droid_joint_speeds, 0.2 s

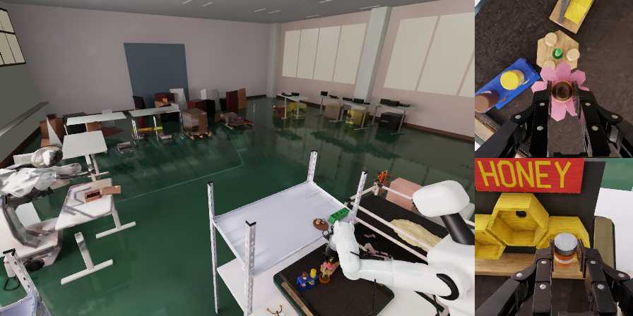R joints 26 -72 -29 60 26 -15 -94, 531 -146 128, 89 26 -37, 29 -96 1, 23. L joints -96 62 62 -76 -70 -84 94, 490 121 232, 23 -25 -94, -73 -68 1, 21. Camera -117 1122 1421, 79 -45 -42, -49 -87 0

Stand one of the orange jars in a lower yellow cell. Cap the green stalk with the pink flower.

[0.16, -0.28, 0.14, -0.36, -0.01, 0.20, -0.13, 1.00, -0.14, -0.06, 0.34, 0.00, -0.19, 0.22, -0.08, 1.00]
